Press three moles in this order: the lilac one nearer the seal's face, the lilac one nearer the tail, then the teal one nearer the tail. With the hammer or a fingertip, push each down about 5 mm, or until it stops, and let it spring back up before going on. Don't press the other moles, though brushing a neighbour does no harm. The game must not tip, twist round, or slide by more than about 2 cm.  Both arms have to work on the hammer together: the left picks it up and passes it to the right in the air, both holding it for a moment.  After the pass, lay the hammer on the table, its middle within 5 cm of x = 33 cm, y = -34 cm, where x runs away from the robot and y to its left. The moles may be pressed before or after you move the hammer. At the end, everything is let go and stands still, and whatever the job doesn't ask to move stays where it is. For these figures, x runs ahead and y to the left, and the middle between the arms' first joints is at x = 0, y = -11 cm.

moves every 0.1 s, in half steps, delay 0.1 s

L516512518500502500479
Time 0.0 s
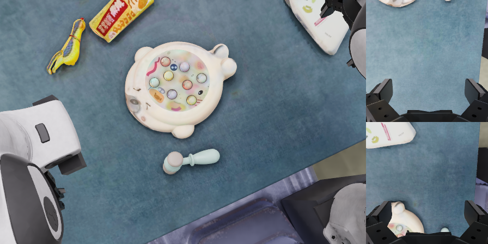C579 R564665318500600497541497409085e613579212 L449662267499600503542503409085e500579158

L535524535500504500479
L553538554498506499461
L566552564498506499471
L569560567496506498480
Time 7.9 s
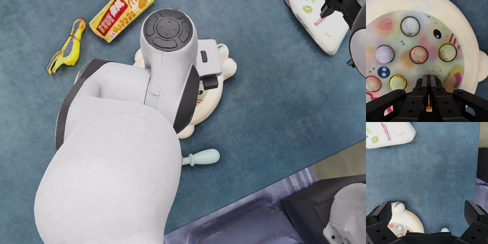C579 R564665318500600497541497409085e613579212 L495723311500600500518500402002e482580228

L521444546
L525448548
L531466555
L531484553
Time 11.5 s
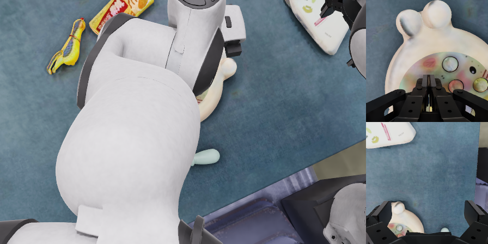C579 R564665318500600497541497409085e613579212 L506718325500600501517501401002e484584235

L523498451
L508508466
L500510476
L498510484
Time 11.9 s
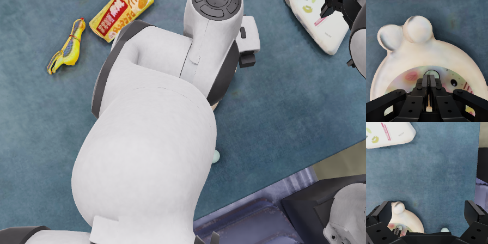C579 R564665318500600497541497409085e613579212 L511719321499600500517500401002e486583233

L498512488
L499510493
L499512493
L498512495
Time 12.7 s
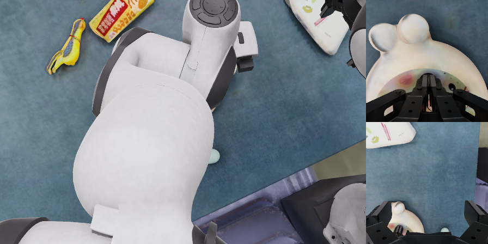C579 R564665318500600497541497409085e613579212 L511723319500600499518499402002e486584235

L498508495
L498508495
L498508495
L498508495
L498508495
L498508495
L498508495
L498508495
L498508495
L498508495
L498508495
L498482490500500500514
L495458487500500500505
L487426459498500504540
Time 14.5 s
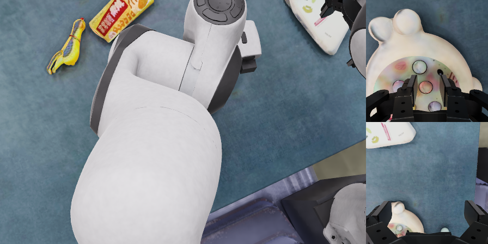C579 R564665318500600497541497409085e613579212 L509713315496600498518499402033e487579226

L466456374491500511540
L466472372491498511539
L468480373491498511530
L467492375491498511521
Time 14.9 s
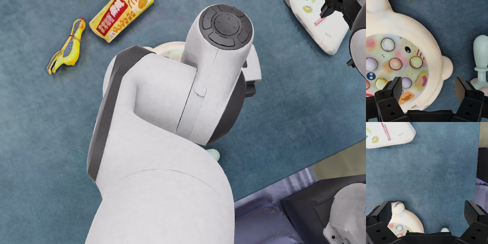C579 R564665318500600497541497409085e613579212 L504708301490599495518497402068e489574213

L471498381491498511512
L474502390491498511500
L476502409493498510500
L482506427494498508500
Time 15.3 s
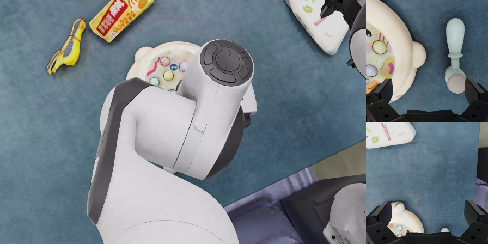C579 R564665318500600497541497409085e613579212 L501710287485598491518493402085e490572205

L484510443497498507500
L486514452497498507500
L486514461498498506500
L489512469
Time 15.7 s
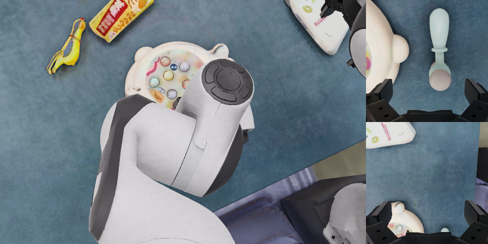C579 R564665318500600497541497409085e613579212 L499713280482598488520491402085e491572202

L491512474
L491512476500500504500
L491512476
L493514477
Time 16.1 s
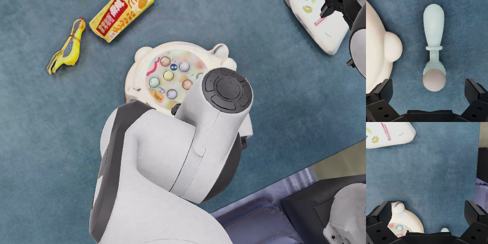C579 R564665318500600497541497409085e613579212 L498715277481597487520491402085e491572202

L495510481
L496508485
L494504489
L495502491
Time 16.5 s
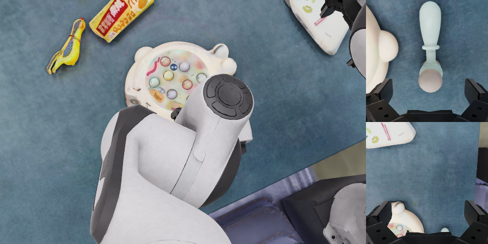C579 R564665318500600497541497409085e613579212 L498716276481597487520491402085e491572202

L495502491
L495502491
L495502491
L495502491
L495502491
L496500494
L495500496
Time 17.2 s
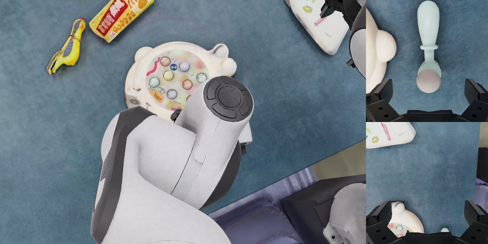C579 R564665318500600497541497409085e613579212 L498716275480597487520491402085e491572202

L496498498
L496498498
L496496498
L498496499
L498496499
L498496499
L498496499
L498496499
L498496499
L493518497
L490536493
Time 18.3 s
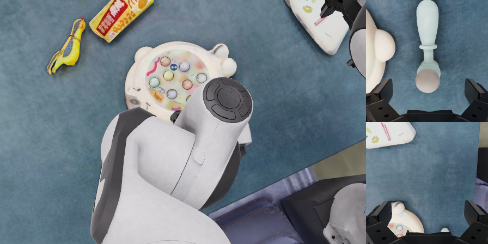C579 R564665318500600497541497409085e613579212 L498717275480597487520491402085e491572202

L489548491
L493546491
L498546495496498498481
L499542497496498498481
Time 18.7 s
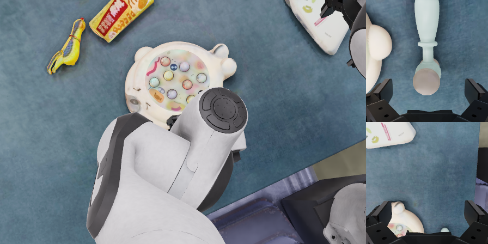C579 R564665318500600497541497409085e613579212 L496721273479597488520493402083e490572205

L500538500496498498485
L500536500496498498494
L499532502
L497530501
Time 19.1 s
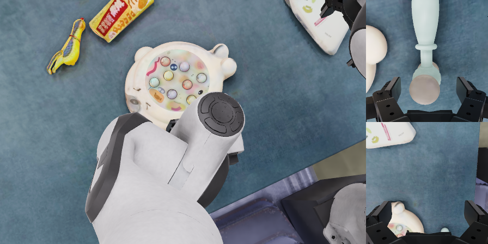C579 R564665318500600497541497409085e613579212 L495725272479597488520492402066e489573210

L497530503
L497528503
L498522504
L498518506
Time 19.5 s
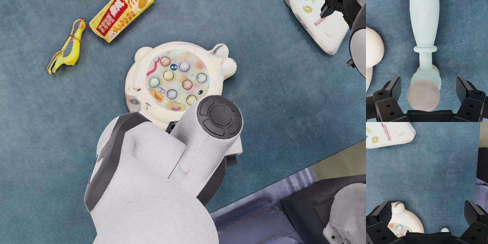C579 R564665318500600497541497409085e613579212 L495728272479597488520492402066e488574212

L499514506
L499510508
L499510508
L499510508
L499510508
L499510508
L499510508
L499510506
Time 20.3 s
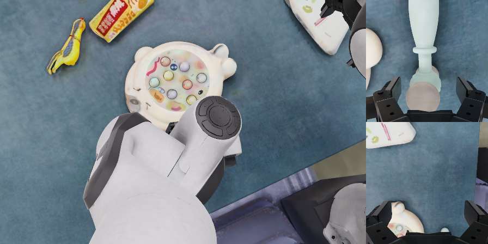C579 R564665318500600497541497409085e613579212 L495728272479597488521492402066e488574214

L501508507
L503504503
L503502503
hold
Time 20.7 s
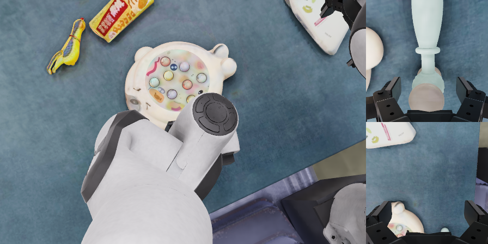C579 R564665318500600497541497409085e613579212 L494730272480597487521491403066e487575215

hold
hold
L502498501500500500460
L502498501500500500460
L502498501500500500460
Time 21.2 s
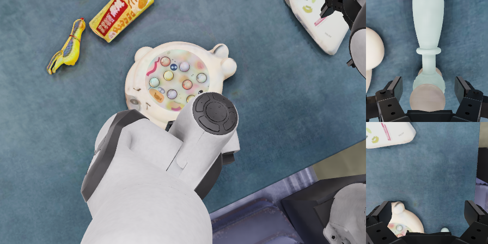C579 R564665318500600497541497409085e613579212 L494730273480597487521491403062e487575216

L502498501500500500460
L503498499500500500460
L503498499500500500466
L503470499500500500466
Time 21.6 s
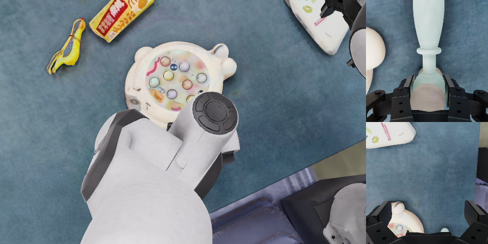C579 R564665318500600497541497409085e613579212 L494729273480597487521491403034e487575215

L503442499500500500466
L503412499498498499490
L503390497498498499490
L502392494498498499490
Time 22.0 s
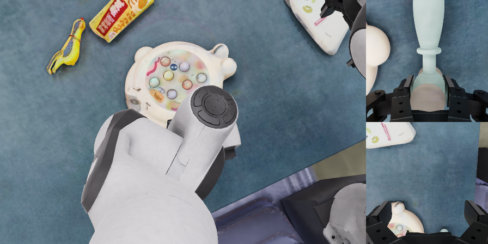C579 R564665318500600497541497409085e613579212 L495725274482597486524490403034e489574211

L506404492495488491490
L509420489489476484490
L512434492484466478490
L517440496483462473490
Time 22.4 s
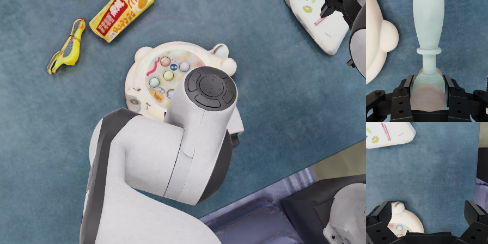C579 R564665318500600497541497409085e613579212 L496712275487598483533488406034e491571200

L524446504482460470490
L530448506482460470490
R490502502502492505500 L536450512482460470490
R481504505505484509500 L541454516480460470490
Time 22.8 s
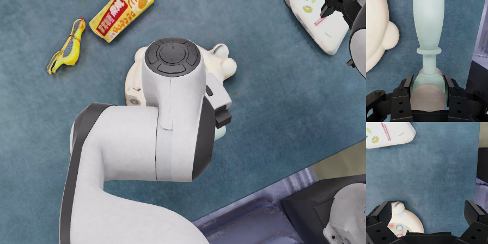C579 R564665318500600497541497409085e613579212 L498706277503597475551477417034e489571199

R465506506506472516500 L544462519480458470490
R449512506509462524500 L547468523480456470490
R444518504510456528500 L548474525480454470490
R442522503509454530500 L552476527479454469490
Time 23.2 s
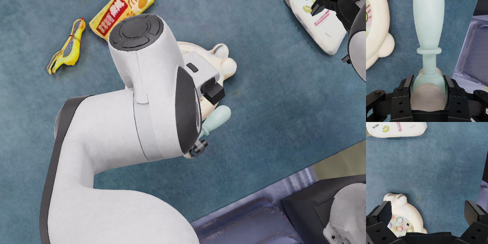C579 R559665319495600500552503415085e615579213 L503700280522593471564464432034e488571201

R443526501511452531500 L551476529479454469490
R443528501511452531500 L553476529479454467490
R444530499511452531500 L554476532481454468490
R444534499511452531500 L554478532481454468490
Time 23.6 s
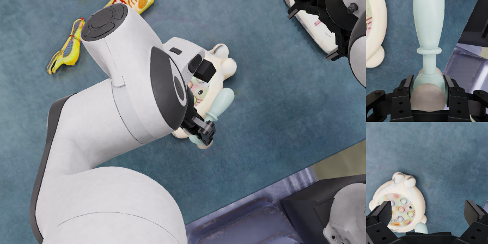C579 R552668320481598502570515430085e619579216 L509698284541586471572450452034e486572206

R444536499511452531500 L554478532481456468490
R445540500511452529500 L554478532481456468490
R448544499511452529500 L555478535481456468490
R450546500510452528500 L555476535483454469490
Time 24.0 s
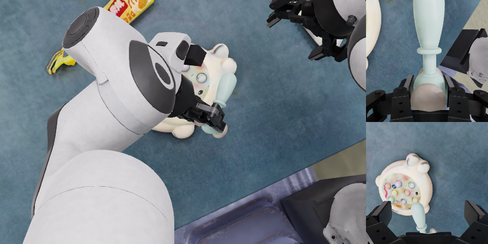C579 R544672320467594501581529450085e624579221 L515697289558578477574437474034e485573210

R452548499510452528500 L555476535484454467490
R454548500510454528500 L553476534484456467490
R456550501512454527500 L546478531487460470490
R459552499512454527500 L541482527488464473490
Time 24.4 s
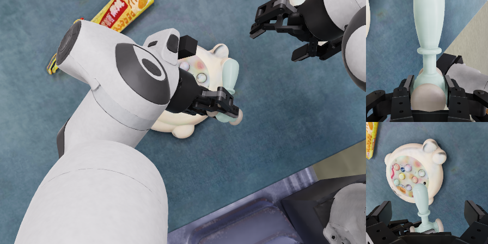C579 R538677319455589496586542472085e628578230 L522696294572568486568427497034e484574214

R455562498511464520493 L530484515492476479490
R454568500507476514493 L521486507496486485490
R457568499506484507494 L513486499500492491490
R465558500505490504500 L512484498501496494490
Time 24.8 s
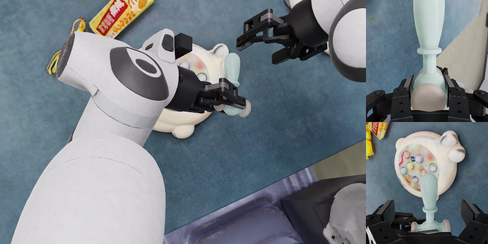C579 R532684318446584490584553489078e628577241 L525696297578562492562422508034e483575216

R472552503504494500488 L512482498501496494490
R478544506504498500488e453486543 L510482498501498494490
R482538507503498499488 L510482498503498493490
R485534509 L510482498503498493490
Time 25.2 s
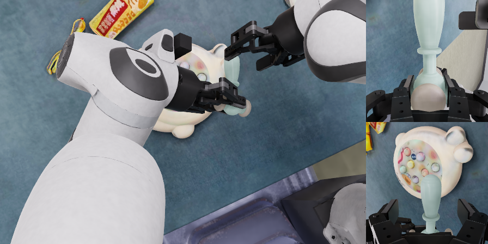C579 R527690316445583489584554492068e624575248 L525696297578561492562422509034e483575216

R487530510 L510482498503498493490
R486528511 L512482498503498493490
R485526513 L512482498503498493490
R485526513 L512482498503498493490
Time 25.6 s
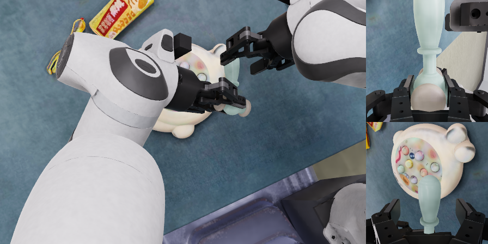C579 R526694316445583488584554492066e620574251 L525696297579561492562422509034e483575216

R490522513 L512482498503498493490
R492516514 L511482496503498493490
R496512514 L509484495502500494490
R496508514 L508486492
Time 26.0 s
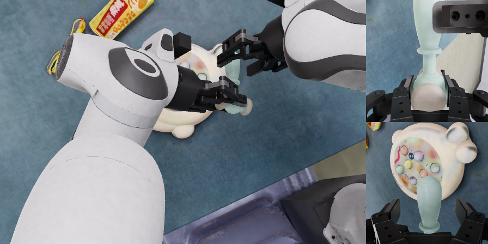C579 R524696316446583488584554492066e618574253 L525696298579560493561421510034e483575216

R496508514 L505488493
R496508514 L505488493
R497508512 L505488493
R497508512 L505488493
R497508512 L505488493
R497508512 L505488493
R497508512 L502492494
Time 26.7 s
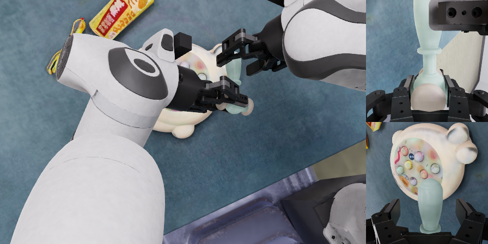C579 R524696316445583488584554492066e617574253 L526695298580560493560421510034e483575216

R498508510 L502496494
R499506508 L500498496
R500504504 L500500496
hold
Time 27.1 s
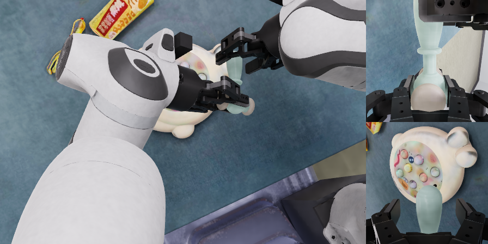C579 R524697317446583489584554493066e616573254 L526694298580559493560420510034e483575215

L502500496
L502500496
hold
hold
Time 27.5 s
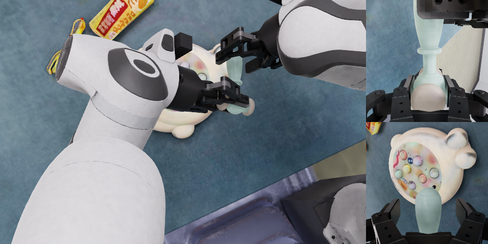C579 R524697318446584490584553493066e615573255 L526694297580559493560420509034e483575215

hold
hold
hold
hold
hold
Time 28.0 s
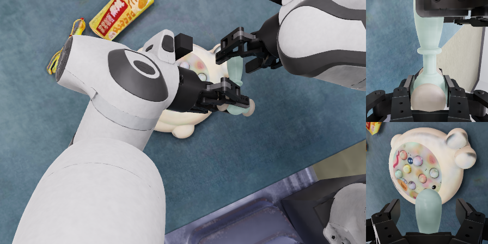C579 R524697318446584490584553493066e615573255 L526694297580559493560420509034e483574215

hold
R499500497499500502460
R500502496499500502460
R500502496499500502460
R500500496500500500460
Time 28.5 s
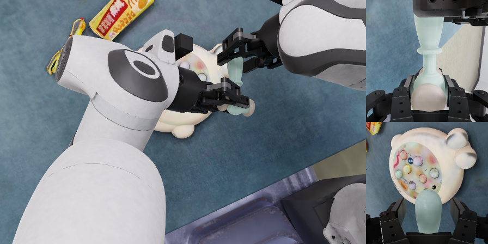C579 R524697318446583490584554493049e615573255 L526694297580559493560420509034e484574215

R500500496500500500460
R500500496500500500465
R500500496500500500472
R500498496500500500472
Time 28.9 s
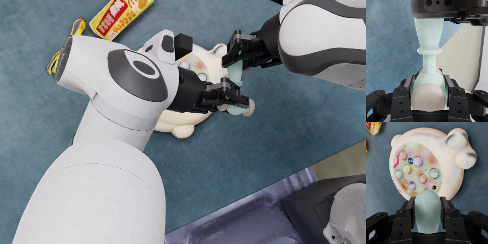C579 R524697318446583490584554493028e615573255 L526694297580559493560420509034e484574215

R500498496500500500472
R500498496
R500498496
R500498496
R500498496
R500498496
R500498496
R500498496
R500498496
R500498496
R500498496
R498498495
R498500495
R498500495
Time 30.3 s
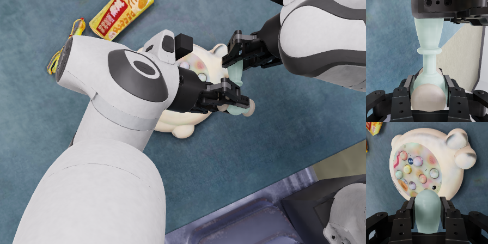C579 R524697318446583490584554493028e616573255 L526694297580559493560420508034e484574214

R498500495
R497500497 L499500502500500500540
R499500497 L499500502500500500540
R499500497 L499498502500500500540
L497498501500500500540
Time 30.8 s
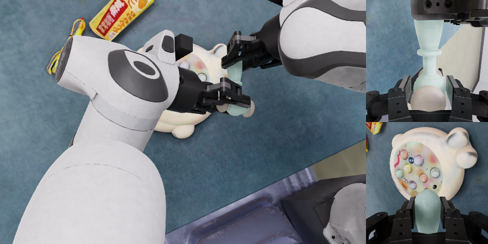C579 R524697317445583490584554493028e616574254 L526694297580559493560420509047e484574214

R504502502 L474482504500500500534
R503504503 L452464505500500500525
R521508511501502494490 L430448506500500500516
R540512519502500490490 L414438506499502502507
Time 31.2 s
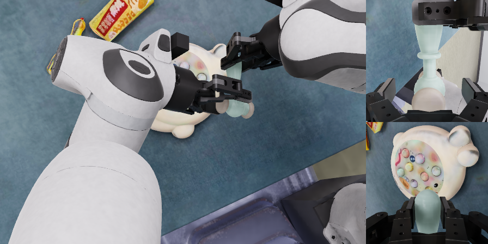C579 R524696317445583490584554493028e617574254 L524692298581559494559420509082e483574213

R549512523500500489490 L418440503
R570514529502500479490 L423442501
R586516529502500470490 L426444500494502504500
R583514525501500468490 L435452498494502504500
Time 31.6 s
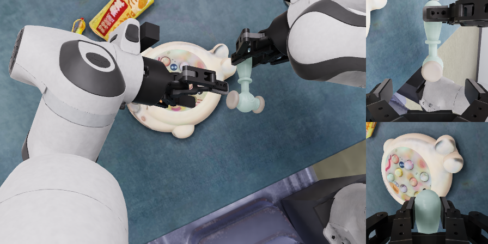C579 R529698319449586492586550495028e617574253 L513685299581558496558419507085e482573210

R588520523500500465490 L444460499494502504500
R593524521499498462490 L452468499494502504500
R590526519499498462490 L462474497494502504500
R590542519500500461490 L471484496494502504500
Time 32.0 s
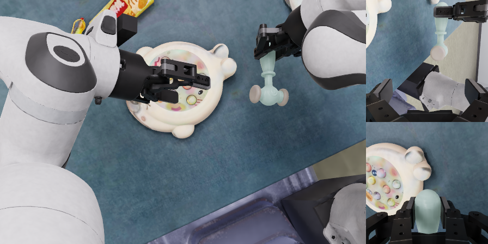C579 R542699323465594495594534497028e616573247 L505678300581558496558419507085e481573207

R590558519499500456490 L481490494494502504500
R580564517499500458490 L485494494492502503500
R566582514498500460490 L488496493492502503500
R554596512498500460490 L488496493494502504500
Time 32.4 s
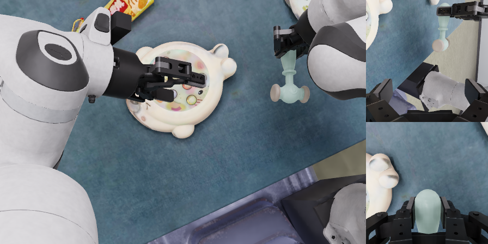C579 R553704325482598497598518499028e611572246 L503677300581558496558419507085e481573207

R544600515499500462490 L487496494494502504500
R532608516499500471490 L487496494494502504500
R523606517500500480490 L487496494494502504500
R521600518499500487490 L487496494494502504500
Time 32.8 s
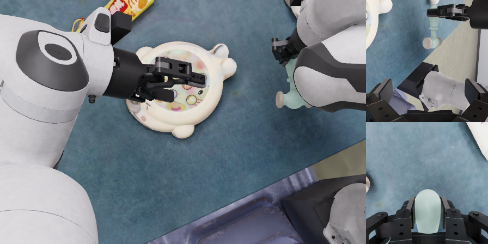C579 R558715325496600498600504500028e601571253 L504677300581558496558419507085e481573207

R515588515498502490490 L487496494494502504500
R511572514496500494490 L489496495495502502500
R509560515496498494490 L494498498
R507552518 L498500499
